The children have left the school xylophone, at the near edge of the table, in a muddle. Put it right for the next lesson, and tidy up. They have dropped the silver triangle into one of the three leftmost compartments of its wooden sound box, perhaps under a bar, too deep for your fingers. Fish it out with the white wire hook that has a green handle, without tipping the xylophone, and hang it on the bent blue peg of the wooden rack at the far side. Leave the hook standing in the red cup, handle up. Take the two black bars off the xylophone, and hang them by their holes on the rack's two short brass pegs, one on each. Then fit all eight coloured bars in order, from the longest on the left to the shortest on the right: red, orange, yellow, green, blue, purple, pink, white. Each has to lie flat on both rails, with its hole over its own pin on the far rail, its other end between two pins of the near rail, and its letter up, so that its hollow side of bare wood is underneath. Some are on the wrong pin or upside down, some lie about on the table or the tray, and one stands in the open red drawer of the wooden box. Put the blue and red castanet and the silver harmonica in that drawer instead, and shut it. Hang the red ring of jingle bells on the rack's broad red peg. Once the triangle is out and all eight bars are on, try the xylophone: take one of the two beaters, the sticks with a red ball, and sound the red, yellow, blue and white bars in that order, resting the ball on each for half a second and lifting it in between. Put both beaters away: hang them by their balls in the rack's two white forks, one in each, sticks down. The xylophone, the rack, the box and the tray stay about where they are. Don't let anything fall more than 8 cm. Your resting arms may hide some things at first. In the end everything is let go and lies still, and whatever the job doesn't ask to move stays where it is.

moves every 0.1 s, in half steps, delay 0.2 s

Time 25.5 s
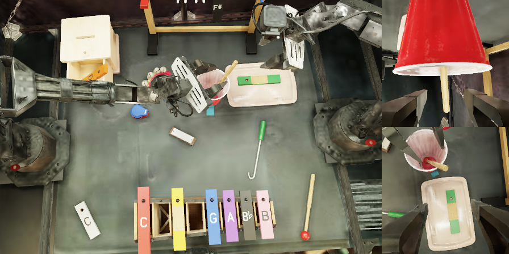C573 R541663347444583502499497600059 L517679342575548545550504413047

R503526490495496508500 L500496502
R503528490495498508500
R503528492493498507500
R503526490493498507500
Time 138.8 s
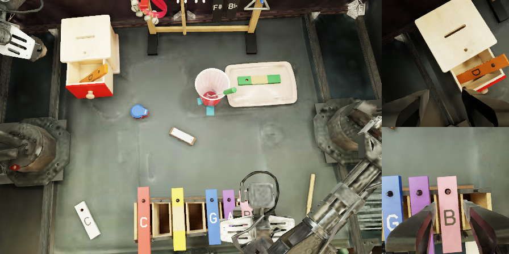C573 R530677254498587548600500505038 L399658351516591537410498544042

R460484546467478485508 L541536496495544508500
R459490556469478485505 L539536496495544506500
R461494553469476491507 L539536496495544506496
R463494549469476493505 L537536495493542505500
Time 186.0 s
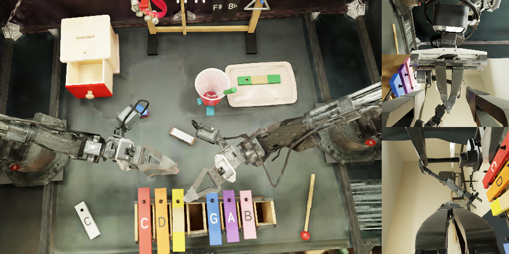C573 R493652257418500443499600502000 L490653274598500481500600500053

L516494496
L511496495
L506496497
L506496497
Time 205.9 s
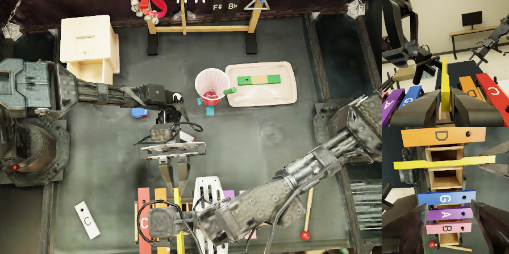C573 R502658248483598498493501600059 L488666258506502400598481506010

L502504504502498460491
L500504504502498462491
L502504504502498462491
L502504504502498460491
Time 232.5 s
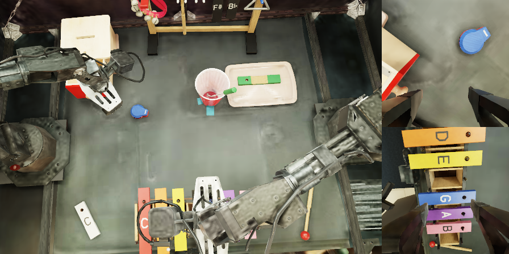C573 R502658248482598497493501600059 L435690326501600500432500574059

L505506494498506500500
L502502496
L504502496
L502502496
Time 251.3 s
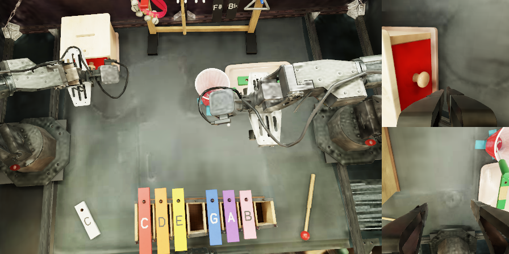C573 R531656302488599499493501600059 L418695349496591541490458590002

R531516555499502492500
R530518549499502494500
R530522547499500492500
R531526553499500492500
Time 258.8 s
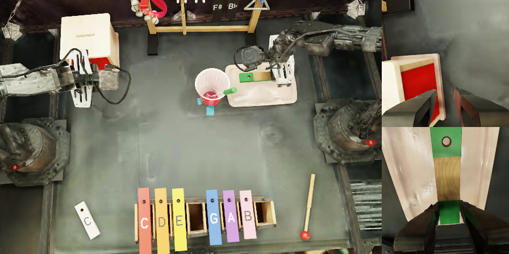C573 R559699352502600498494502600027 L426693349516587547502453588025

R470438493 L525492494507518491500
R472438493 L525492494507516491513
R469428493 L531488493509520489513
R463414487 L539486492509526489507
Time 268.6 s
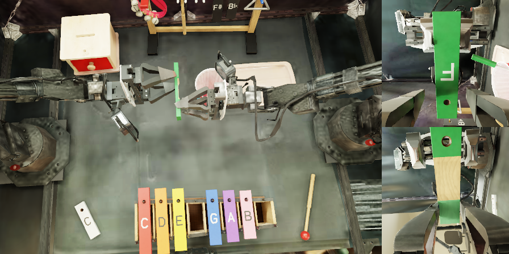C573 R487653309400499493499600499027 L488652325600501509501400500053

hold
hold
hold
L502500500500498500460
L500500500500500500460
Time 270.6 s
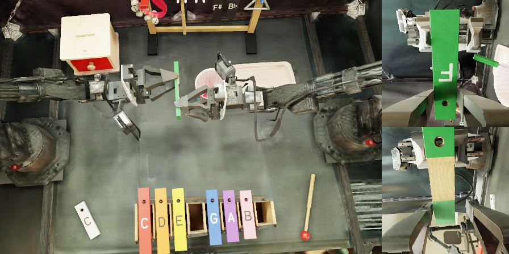C573 R487653309400500493500600499046 L489651326600499509499400499028

R520494502
R538496502
R554502503502498500500
R560506502
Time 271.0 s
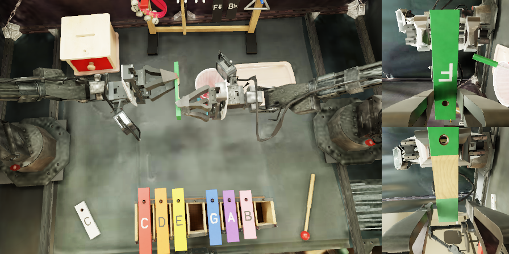C573 R489652308400499493499600499046 L489652326600500509500400499028

R553514487518496500500 L502506478497500512490
R543522468530492499500 L506514458496502522490
R536526455540488500507 L510516441495502528490
R535526445542486498507 L512518439493502531490
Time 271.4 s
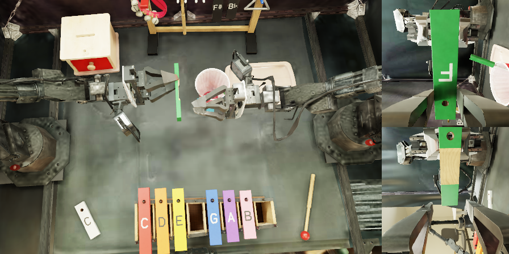C573 R498652308400499491498600506046 L489653324599505509505400500028

R533526445542486498508 L512514439493502531490
R533528447542486498505 L511512443495502532490
R533530447542486498506 L513512443493502531490
R533530447542486498500 L513512441493500533490
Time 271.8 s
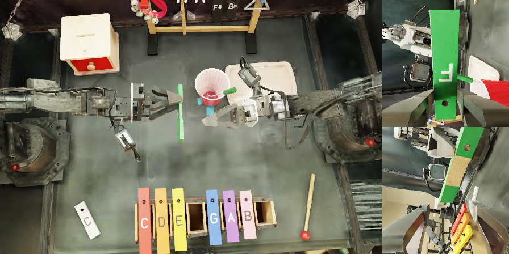C573 R503655299401501484496595532055 L491658312597525506525403502028

R533530447542486498500 L513512441493500533490
R535530449542488498500 L514508437493502533490
R535532447543488496500 L514510439493502535490
R535532447541488496500 L514514439495500538490
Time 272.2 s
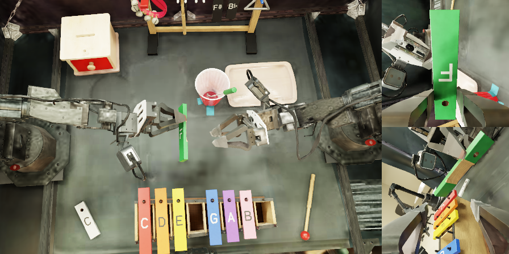C573 R508658290403505477491583556059 L492661301589545504545411505028

R535534449541486496500 L513518441498500540490
R533532449541486496500 L514516439498500540490
R535532449543488496500 L514516439498500542490
R535532449543488496500 L514516439496498542490
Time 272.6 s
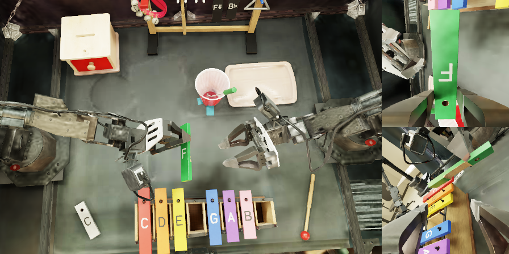C573 R514662282405511472486565575059 L494664290576565501565424507028

R537534449541488496500 L514516439496498544490
R535534451541488496500 L514514439496498542490
R535534451541488496500 L512514437498500544490
R535534451541486496500 L512514437498500544490
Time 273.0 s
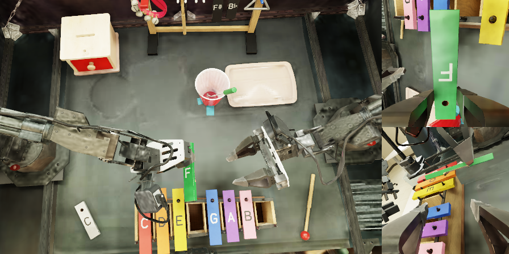C573 R519665273407519469479542588059 L495668279556583500583444508028

R535532451541486496500 L512512437498500542490
R531528451539488496500 L512510439500500540490
R519518466524494496500 L508504459500500526490
R515514471516496497500 L505502462500500524490
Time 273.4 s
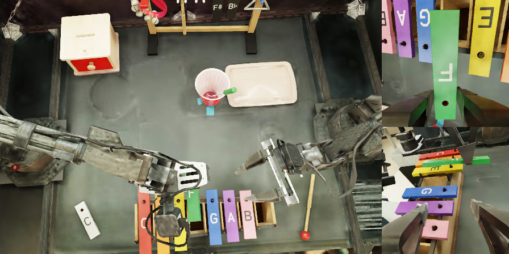C573 R525669265409528468472517594059 L497672268531595500595469509028

R512514475518496498500 L507500467500500522490
R513514473518494498500 L507500465500500522490
R508512477512496497500 L507496470499502516490
R503510486506498499500 L504494478499502512490
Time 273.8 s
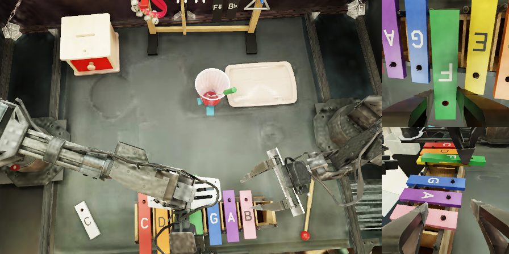C573 R528671261411532469468503595059 L497675261515599500599485508028

R501506492 L506496482499500510490
R499504494 L506494482499502508490
R499506494 L506494482499502508490
R499504494 L504492482499502508490
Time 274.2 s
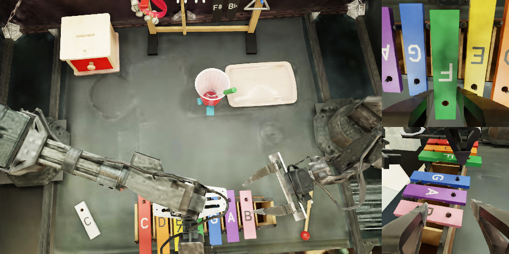C573 R529672259411534469467500595059 L498676257506600500600494508028

R500504496 L504494482497502508490
L503492486497500506490
L503490492
L502488496
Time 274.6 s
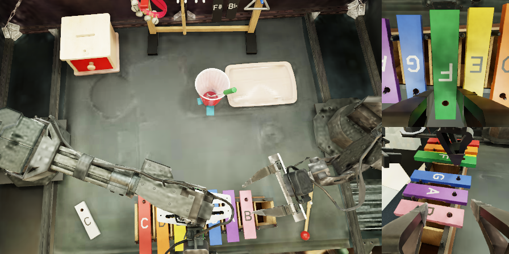C573 R529672259411534469467500594059 L498677254500600500600500507028

L502488498
L502488500
L502488500
L502488500
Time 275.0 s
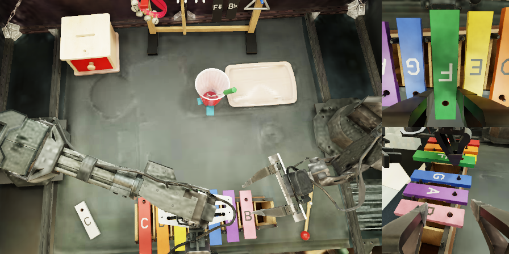C573 R529672258411534469467500594059 L498677254498600499600502507028

L502490500
L502490500
L502494500
L500494502
L500496500
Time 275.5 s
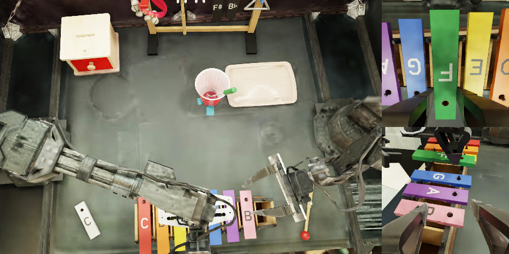C573 R529672258411534469467500594059 L498676253499600499600501507028

L500496502
L500496502
L500496502
hold
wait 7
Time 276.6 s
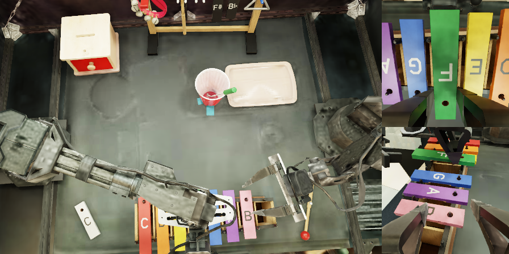C573 R529672258411534469467500594059 L498676253499600499600501507028

hold
L498504504
L493506507
L493510507
L495516506
L497520506
L500520504
L502522504
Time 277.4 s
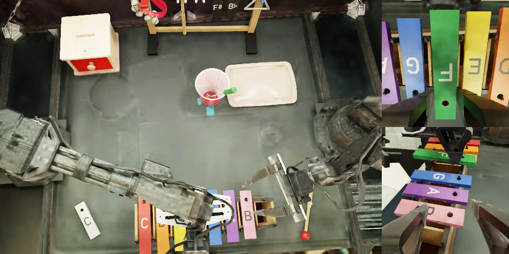C573 R529672258411534469467500594059 L498677254500600499600500507028

L502524504
L500522502
L500524502
L500528502
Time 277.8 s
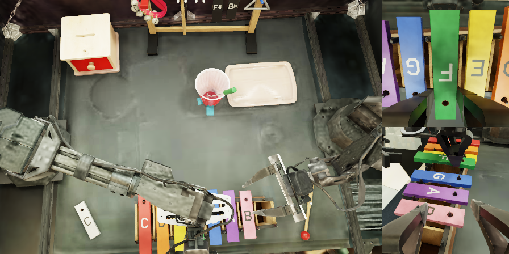C573 R529672258411534469467500594059 L498678254501600499600499507028

L500528502
L498524502
L498522502
L500522502
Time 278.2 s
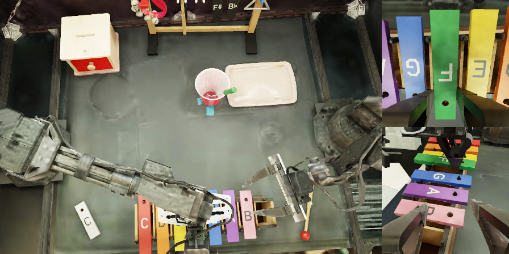C573 R529672258411534469467500594059 L498679254501600499600499507028

L500522502
L500522502
L498520502
L498514502
L498508502
L500504502
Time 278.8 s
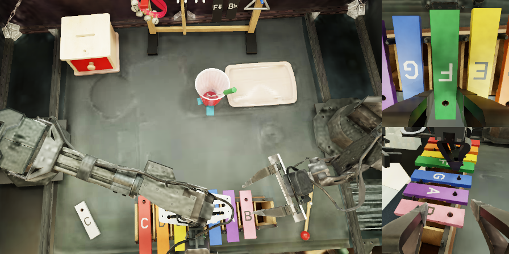C573 R529672258411534469467500594059 L498681254500600499600500507028

hold
hold
hold
hold
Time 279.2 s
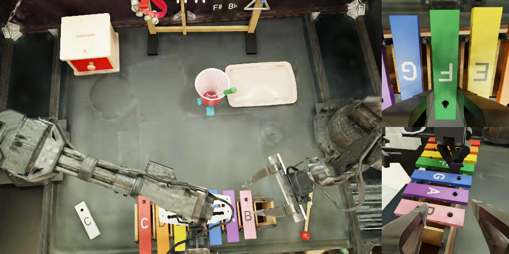C573 R529672258411534469467500594059 L498682254499600499600501507028

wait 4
L500500500500500500514
L500500500500500500511
L500500500500500500509
hold
hold
hold
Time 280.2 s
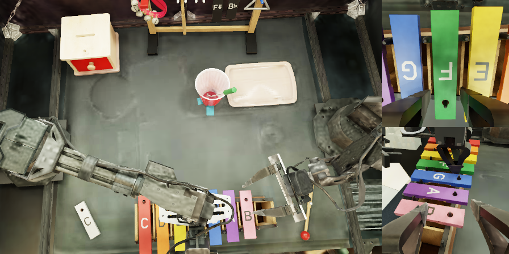C573 R529672258411534469467500594059 L498682254499600499600501507037

L500482500
L500462500
L496444498
L490436495502498498500
L465450487506494499506
L440462478508490497506
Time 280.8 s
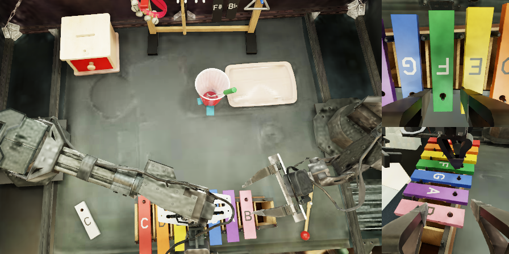C573 R529672258411534469467500594059 L497678255497600500600503507037

L421472469510490499500
L442480475508494499500
L442484479508494499506
L429488481510490501506
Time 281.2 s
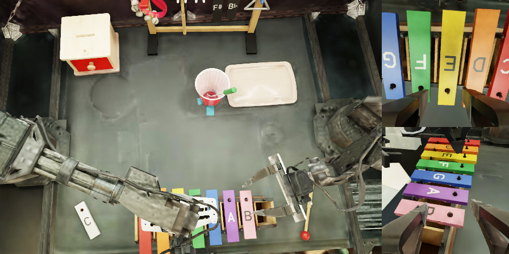C573 R529672258411534469467500594059 L488674252496600506599504513043

L420486477512488501500
L440488476508494501500
L438488480508494501507
L431490484510490501507
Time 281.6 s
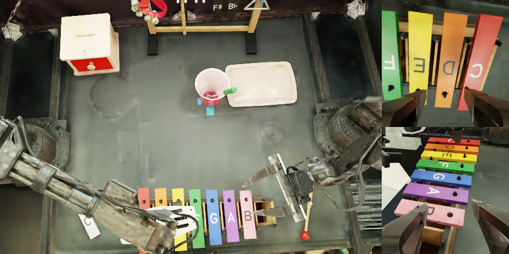C573 R529672258411534469467500594059 L477673249493599512598505520048

L419490480512488501500
L440490478508496501500
L446492481508496501500
L445496487510492501500
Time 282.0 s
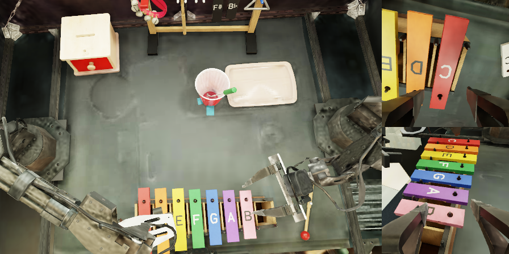C573 R529672258411534469467500594059 L466673246490598517596505526054

L437500484510490501500
L434504480510492503500
L433512482512492503500
L435516484512490503500
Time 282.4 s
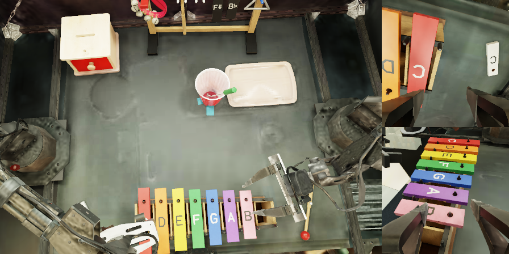C573 R529672258411534469467500594059 L456674244487597522595505532054

L439524484512490501500
L443528485512490501500
L447534485512492503500
L451540485510492503500
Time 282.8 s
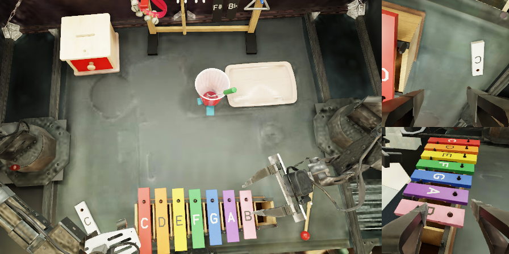C573 R529672258411534469467500594059 L446678242483594529592505538054

L451556487512490505500
L451570487514488505500
L453572488516490505500
L465554491512494503500
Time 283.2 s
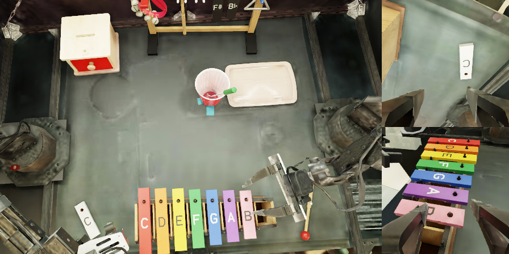C573 R529672258411534469467500594059 L438685240480592533589504545054

L470544493510494503500
L474540496510494503500
L474540496510494505500
L476534496508496503500
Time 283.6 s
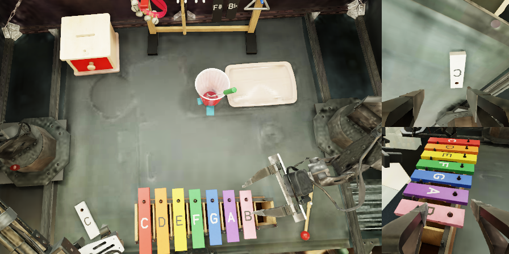C573 R529672258411534469467500594059 L432694238476590537587502550054

L478528496506498503500
L482524498506498503500
L484520499506498501500
L484520499506498501500
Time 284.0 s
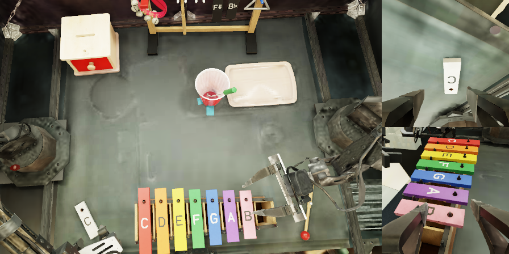C573 R529672258411534469467500594059 L430698237474588539585502552054

L484520499
L484520499506498503500
L486516499
L490510501
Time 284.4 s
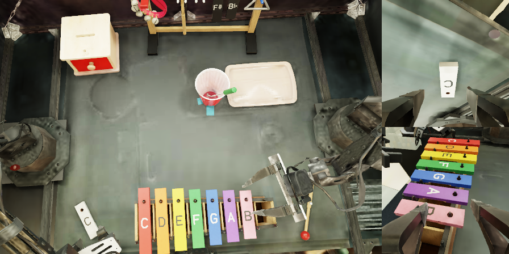C573 R529672258411534469467500594059 L428701237473587540585502553054

L492504501
L494502499
L494504499
L494504499
L494502499
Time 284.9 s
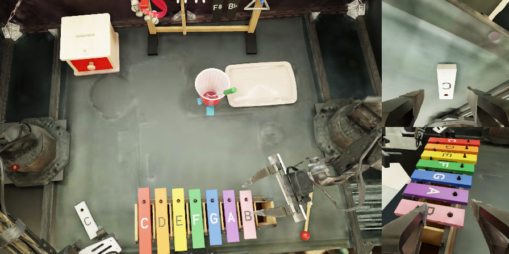C573 R529672258411534469467500594059 L427702237472587541584502554054

hold
hold
hold
hold
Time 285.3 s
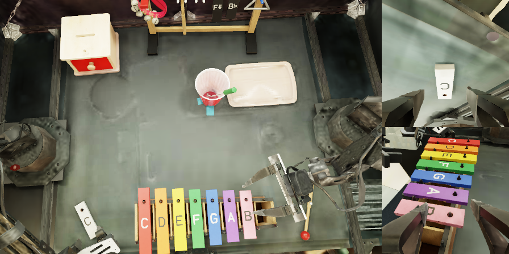C573 R529672258411534469467500594059 L427703237472586542584501554054

hold
L497512506
L495522510
L493526511
L493524511
L495520510
L497512506
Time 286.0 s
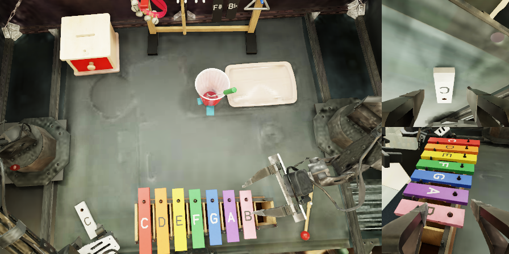C573 R529672258411534469467500594059 L426706238472586542584502554054

L497512506
L497514508
L497516508
L497516508
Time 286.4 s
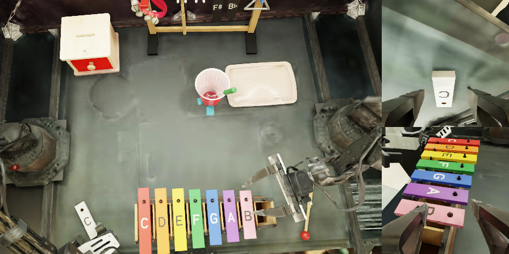C573 R529672258411534469467500594059 L425708239472586542584502554054

L499512506
L500506504
L502502504
hold
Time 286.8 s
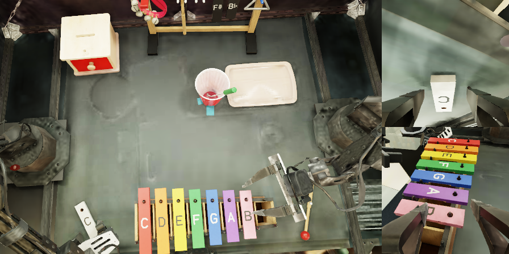C573 R529672258411534469467500594059 L424710240472586542584502554054

hold
hold
L502500502500500500460
L502500500498500498460
L502500500498500498460
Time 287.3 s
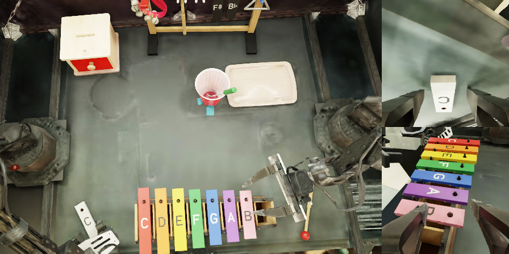C573 R529672258411534469467500594059 L424711241472586542584502554048

L500498500500500500473
L500498500500500500473
L502498500500500500473
hold
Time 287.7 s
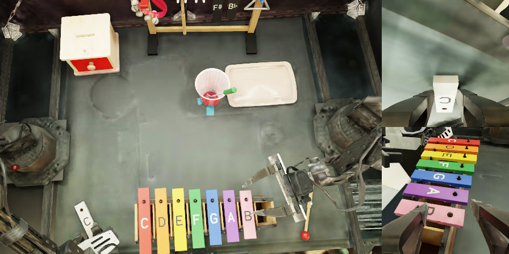C573 R529672258411534469467500594059 L424711241472586542585501553027

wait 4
R483488506501496492500 L502480498
R466476515501492484500 L500462498
R454462524502488482496 L506438499
R452458524504486482500 L514420497
R464464517505488488500 L516430496
R469466511505488490500 L522430498
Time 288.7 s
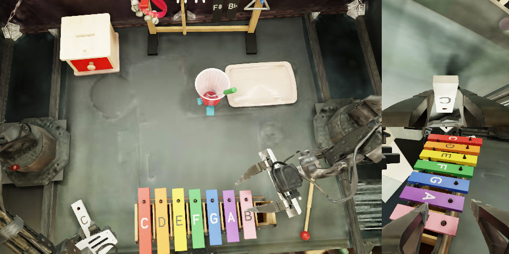C573 R524670260417543465461501592058 L424704242471585543584501554027

R469464509505486488500 L524426500
R463462513505486486500 L528416503
R473472514505492490500 L522440500
R473474514507488493495 L522438498
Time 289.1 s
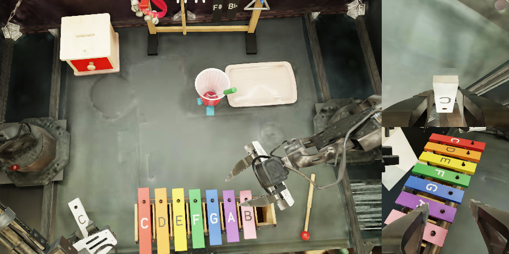C573 R519665262425551459453501588056 L427692243471585543584501554027

R471474511509484489495 L524428498
R464466515507484487500 L528416503
R473472514505490492500 L520438500
R475474512507488493500 L522438502
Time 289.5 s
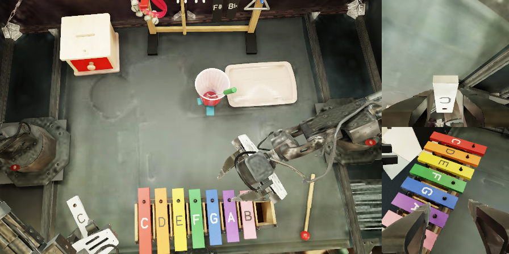C573 R514662264432559456445500584052 L431681244471585543584501554027

R473472512509484491500 L526430502496504498490
R468468515509480489500 L532418505496504498490
R475474514507486493500 L524438502
R477474512507486493500 L530440505496508498490
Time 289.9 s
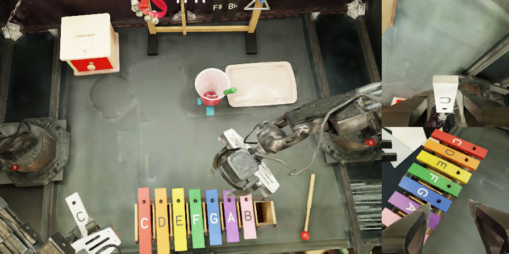C573 R510659266441566453438500578052 L435671245471585543585502553027

R475470512509482493500 L539436508496514498490
R471468513509480491500 L547430510498516498490
R466462519511476489500 L555444515498522498490
R462458519515470487500 L561460516500526498490
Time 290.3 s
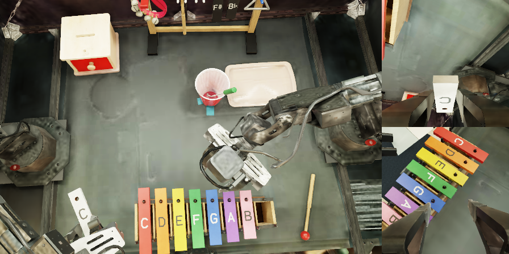C573 R506656268451572452430499571052 L440660247474586544588502548027

R462454521517468486500 L567478516500532498490
R462456521517466486500 L569490516500534498490
R466456521517468490500 L569496516500536498490
R468458521515470491500 L569500516500538498490
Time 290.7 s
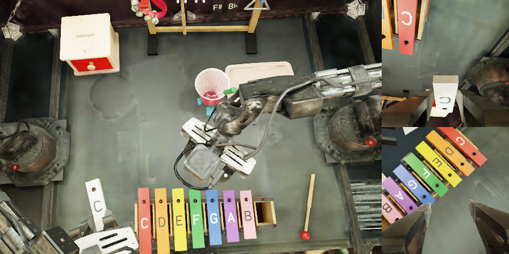C573 R500651271467581452418500557052 L450653250482586547595502532027

R481468512509482495500 L571500517500538498490
R491476509502492498500 L571500515500538498490
R498480502 L571500515500538498490
R500480502 L573500517498538496490
